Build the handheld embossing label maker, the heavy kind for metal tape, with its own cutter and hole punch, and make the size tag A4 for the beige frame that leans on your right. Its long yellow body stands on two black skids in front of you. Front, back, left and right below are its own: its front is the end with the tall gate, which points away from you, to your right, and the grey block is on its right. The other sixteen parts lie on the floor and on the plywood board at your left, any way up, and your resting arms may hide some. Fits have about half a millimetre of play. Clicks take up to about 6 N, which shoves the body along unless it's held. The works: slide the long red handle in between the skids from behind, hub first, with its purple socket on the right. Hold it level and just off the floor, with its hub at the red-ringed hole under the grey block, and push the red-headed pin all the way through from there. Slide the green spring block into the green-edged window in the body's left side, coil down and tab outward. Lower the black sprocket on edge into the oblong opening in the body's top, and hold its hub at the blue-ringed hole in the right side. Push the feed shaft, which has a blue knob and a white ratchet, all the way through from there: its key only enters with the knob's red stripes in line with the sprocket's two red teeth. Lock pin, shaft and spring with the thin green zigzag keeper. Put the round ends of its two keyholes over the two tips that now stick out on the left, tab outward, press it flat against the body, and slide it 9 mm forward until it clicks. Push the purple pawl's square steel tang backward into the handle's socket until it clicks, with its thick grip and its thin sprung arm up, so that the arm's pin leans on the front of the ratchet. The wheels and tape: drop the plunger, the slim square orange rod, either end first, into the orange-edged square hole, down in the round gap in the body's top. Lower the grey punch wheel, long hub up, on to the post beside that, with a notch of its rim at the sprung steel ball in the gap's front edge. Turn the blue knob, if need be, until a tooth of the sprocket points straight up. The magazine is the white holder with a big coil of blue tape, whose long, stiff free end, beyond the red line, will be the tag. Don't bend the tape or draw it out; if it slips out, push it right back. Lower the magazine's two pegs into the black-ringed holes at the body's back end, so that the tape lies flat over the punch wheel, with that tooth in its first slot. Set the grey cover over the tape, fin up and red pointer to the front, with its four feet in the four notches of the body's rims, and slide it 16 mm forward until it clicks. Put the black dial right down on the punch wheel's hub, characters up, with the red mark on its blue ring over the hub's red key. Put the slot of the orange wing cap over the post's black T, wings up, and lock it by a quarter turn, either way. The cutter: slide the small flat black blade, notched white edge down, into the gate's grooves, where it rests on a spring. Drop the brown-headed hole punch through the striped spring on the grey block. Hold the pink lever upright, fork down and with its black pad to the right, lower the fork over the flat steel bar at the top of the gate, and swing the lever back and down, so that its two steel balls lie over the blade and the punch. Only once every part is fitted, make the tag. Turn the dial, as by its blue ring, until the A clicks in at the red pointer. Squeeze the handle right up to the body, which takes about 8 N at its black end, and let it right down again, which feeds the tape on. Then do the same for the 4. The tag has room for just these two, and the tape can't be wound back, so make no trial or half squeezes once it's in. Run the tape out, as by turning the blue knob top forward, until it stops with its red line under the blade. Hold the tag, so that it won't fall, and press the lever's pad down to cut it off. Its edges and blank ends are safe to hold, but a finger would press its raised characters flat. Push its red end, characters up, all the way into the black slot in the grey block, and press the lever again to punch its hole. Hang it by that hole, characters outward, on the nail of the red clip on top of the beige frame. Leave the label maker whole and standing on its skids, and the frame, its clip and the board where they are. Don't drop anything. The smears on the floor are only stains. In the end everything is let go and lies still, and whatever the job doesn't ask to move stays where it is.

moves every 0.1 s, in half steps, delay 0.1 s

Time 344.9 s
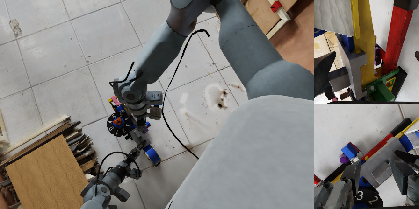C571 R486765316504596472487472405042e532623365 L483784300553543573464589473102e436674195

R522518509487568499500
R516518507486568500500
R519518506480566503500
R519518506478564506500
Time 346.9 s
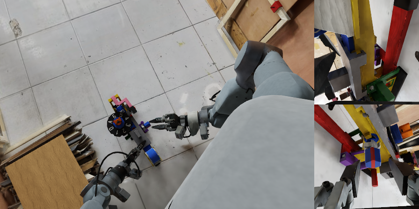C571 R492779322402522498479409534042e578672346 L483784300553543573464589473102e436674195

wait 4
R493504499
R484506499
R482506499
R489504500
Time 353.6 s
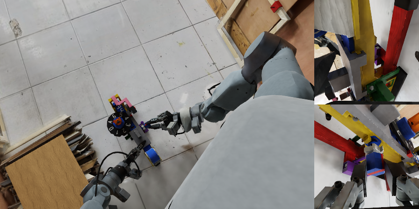C571 R487781321407536492466423553024e586667348 L483784300553543573464589473102e436674195

R502502504
R502502504
R502502504
R502502504
R502502504
R502502504
R502502504
R502502504
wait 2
R501502501484500488490
R501502501468500476490
R500502500464500471490
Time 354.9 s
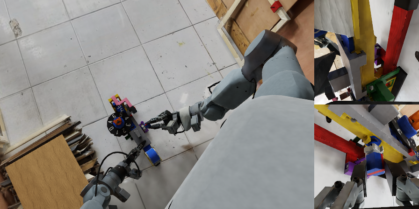C571 R488781321410542487460433563024e586665350 L483784300553543573464589473102e436674195

R500502500465500473490
R500502500465498473490
R501502501462498473490
R503502500462498473490
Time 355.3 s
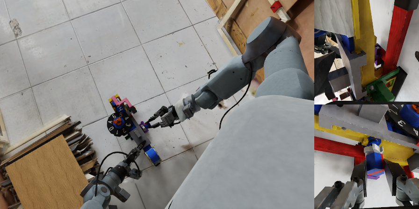C571 R488781321419553474450462578024e585659355 L483784300553543573464589473102e436674195

R501502501465498473490e496494504
R501502501465498473490e493500502
R503504500464500474490
R503504500464498474490
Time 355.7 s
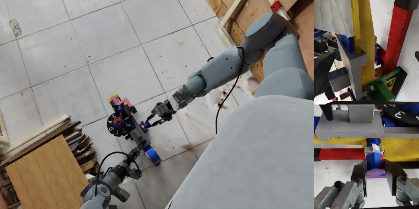C571 R488780320431558458445495584024e583657356 L483784300553543573464589473102e436674195

R503504500464498474490
R501504501481498485490
R503504503
R504504498
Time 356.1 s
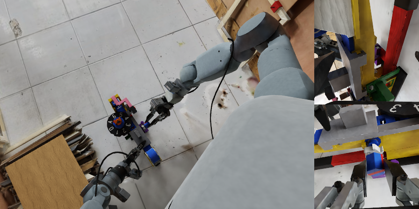C571 R488780320437558448445514583024e579659357 L483784300553543573464589473102e436674195

R504504498
R504504498
R504504498
R504504498
R504504498
R497498492500498500490
R491492483497498503490
R492494485
R494494486
R494494486499498501530
R495494487499498501530
R495494487499498501526
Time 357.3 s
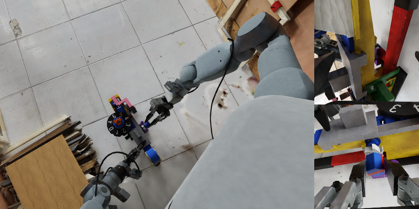C571 R488780320437558448446514583045e579659357 L483784300553543573464589473102e436674195

R495496487499498501509
R495496487
R497496489
R504502498523498513500
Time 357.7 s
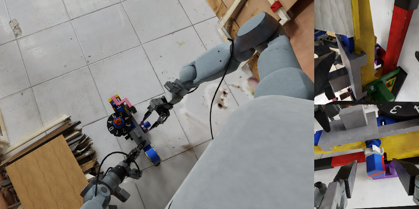C571 R488780320437558448445514583053e580658357 L483784300553543573464589473102e436674195

R509506508545500525500
R515500490548498531500
R508496477548498531500e546506480
R502492472546498532500e540518475
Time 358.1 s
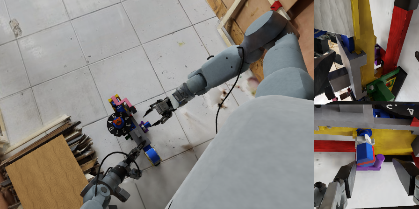C571 R488782325425559471447471580053e585658355 L483784300553543573464589473102e436674195

R499490477548500534500
R501494482548500534500
R499496477548500534500
R502502480549500532486
